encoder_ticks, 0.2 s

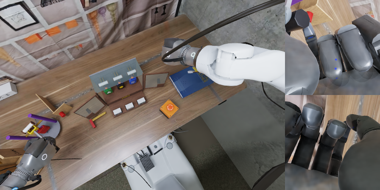R joints -6 -67 -38 -122 -55 30 61, 593 -277 305, 41 -65 -64, -84 -54 0, 0, tips -37 -156 231, -40 -161 231, -11 -127 172, 11 -127 167, 23 -134 139. L joints 59 67 -8 -107 111 -47 23, 551 396 178, 77 43 -47, 45 -89 -7, 20, tips -69 150 219, -70 180 220, -32 148 128, -13 151 125, 2 166 111. Camera 351 12 776, 29 -16 -94, -47 -88 0
1980,1286,1610,659,1427,2391,2743,0,-37,-156,231,-40,-161,231,-11,-127,172,11,-127,167,23,-134,139,2724,2815,1956,828,3312,1516,2309,20,-69,150,219,-70,180,220,-32,148,128,-13,151,125,2,166,111

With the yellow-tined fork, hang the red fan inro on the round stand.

1980,1286,1610,659,1427,2391,2743,0,-37,-155,231,-40,-161,231,-11,-127,172,11,-127,167,23,-134,139,2725,2810,1967,834,3321,1527,2314,0,-69,149,219,-70,180,220,-32,148,128,-13,151,125,2,166,111
